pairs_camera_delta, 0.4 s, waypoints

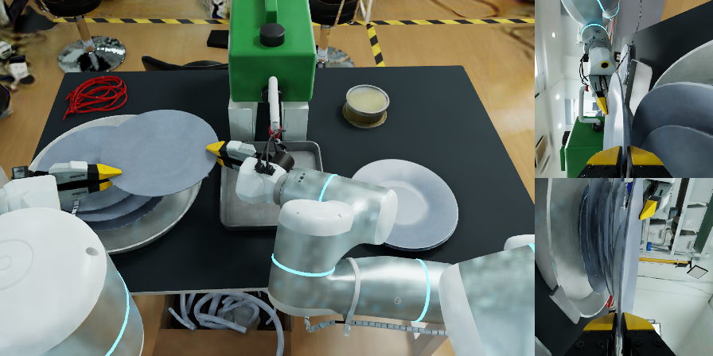R -118 -59 957, -86 -24 45, -21 -64 -74, 3. L -306 -6 908, 88 -16 44, -19 73 66, 4. Camera 845, 1 -63 -78

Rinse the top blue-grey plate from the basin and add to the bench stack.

R: position x=+27 y=+7 z=-1 rotation rx=-0.2 ry=+0.1 rz=-0.2 grip=-3 | L: position x=+29 y=+6 z=-4 rotation rx=-0.5 ry=+0.1 rz=-0.1 grip=-4
